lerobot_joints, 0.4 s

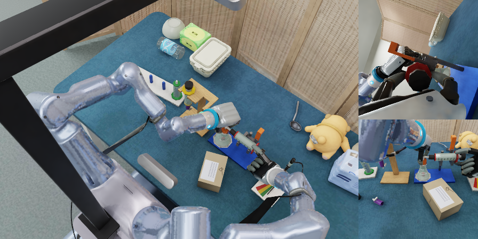R joints 44 -80 34 -63 -42 -29 81, 456 -154 112, 29 95 9, 33 -2 -94, 46, tips 3 66 132, 5 134 140, -7 87 84, -25 86 81, -44 91 80. L joints -81 -107 -31 -78 -2 64 84, 457 -22 94, 0 0 -100, 94 -33 0, 28, tips -1 68 136, 1 120 143, 11 83 87, 29 84 82, 48 90 80. Camera -112 -302 1196, 38 34 -86, 67 -74 0
{"right_j1.pos": 44.3, "right_j2.pos": -79.7, "right_j3.pos": 34.4, "right_j4.pos": -63.0, "right_j5.pos": -42.4, "right_j6.pos": -29.1, "right_j7.pos": 81.2, "right_grip.pos": 47, "right_thumb_x.pos": 3.1, "right_thumb_y.pos": 66.3, "right_thumb_z.pos": 132.5, "right_index_x.pos": 5.0, "right_index_y.pos": 134.1, "right_index_z.pos": 140.3, "right_middle_x.pos": -6.9, "right_middle_y.pos": 86.9, "right_middle_z.pos": 83.8, "right_ring_x.pos": -25.1, "right_ring_y.pos": 86.3, "right_ring_z.pos": 80.6, "right_little_x.pos": -44.3, "right_little_y.pos": 91.0, "right_little_z.pos": 80.2, "left_j1.pos": -80.5, "left_j2.pos": -107.5, "left_j3.pos": -31.1, "left_j4.pos": -77.6, "left_j5.pos": -1.7, "left_j6.pos": 64.1, "left_j7.pos": 84.0, "left_grip.pos": 29, "left_thumb_x.pos": -0.6, "left_thumb_y.pos": 67.8, "left_thumb_z.pos": 135.8, "left_index_x.pos": 1.0, "left_index_y.pos": 120.1, "left_index_z.pos": 143.4, "left_middle_x.pos": 11.1, "left_middle_y.pos": 82.6, "left_middle_z.pos": 86.8, "left_ring_x.pos": 29.0, "left_ring_y.pos": 83.6, "left_ring_z.pos": 82.3, "left_little_x.pos": 47.7, "left_little_y.pos": 89.6, "left_little_z.pos": 79.8}

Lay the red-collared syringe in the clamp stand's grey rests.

{"right_j1.pos": 44.5, "right_j2.pos": -79.6, "right_j3.pos": 34.0, "right_j4.pos": -63.8, "right_j5.pos": -42.7, "right_j6.pos": -28.5, "right_j7.pos": 81.7, "right_grip.pos": 80, "right_thumb_x.pos": 3.6, "right_thumb_y.pos": 56.9, "right_thumb_z.pos": 133.1, "right_index_x.pos": 5.2, "right_index_y.pos": 144.3, "right_index_z.pos": 140.8, "right_middle_x.pos": -6.9, "right_middle_y.pos": 86.9, "right_middle_z.pos": 83.8, "right_ring_x.pos": -25.1, "right_ring_y.pos": 86.3, "right_ring_z.pos": 80.8, "right_little_x.pos": -44.3, "right_little_y.pos": 91.0, "right_little_z.pos": 80.2, "left_j1.pos": -80.6, "left_j2.pos": -107.5, "left_j3.pos": -31.1, "left_j4.pos": -77.5, "left_j5.pos": -1.7, "left_j6.pos": 64.1, "left_j7.pos": 84.0, "left_grip.pos": 51, "left_thumb_x.pos": -0.7, "left_thumb_y.pos": 62.8, "left_thumb_z.pos": 136.8, "left_index_x.pos": 0.8, "left_index_y.pos": 125.7, "left_index_z.pos": 144.8, "left_middle_x.pos": 11.1, "left_middle_y.pos": 82.6, "left_middle_z.pos": 86.8, "left_ring_x.pos": 28.9, "left_ring_y.pos": 83.6, "left_ring_z.pos": 82.2, "left_little_x.pos": 47.7, "left_little_y.pos": 89.6, "left_little_z.pos": 79.9}
